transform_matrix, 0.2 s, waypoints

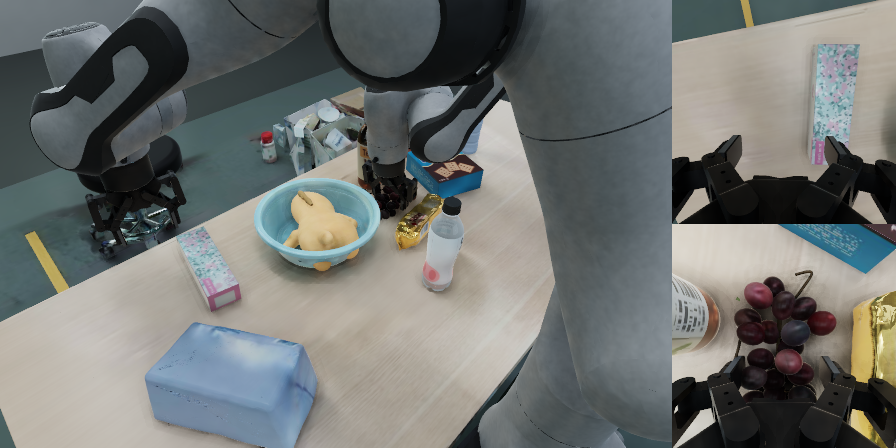R 540 -13 21, 6 -22 -97, -98 -21 -1, 69. L 613 522 162, 0 -1 -100, -12 -99 1, 79. Camera -19 624 639, 59 -49 -64, -64 -77 0
right matrix: 0.207 -0.977 0.057 0.540 -0.951 -0.215 -0.222 -0.013 0.229 -0.008 -0.973 0.021; gripper: 0.069
left matrix: 0.993 -0.120 0.000 0.613 -0.120 -0.993 -0.008 0.522 0.000 0.008 -1.000 0.162; gripper: 0.079

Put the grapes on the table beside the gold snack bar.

right matrix: 0.207 -0.977 0.057 0.541 -0.951 -0.214 -0.222 -0.014 0.229 -0.008 -0.973 0.019; gripper: 0.085
left matrix: 0.993 -0.120 -0.002 0.613 -0.120 -0.993 -0.006 0.522 -0.001 0.006 -1.000 0.162
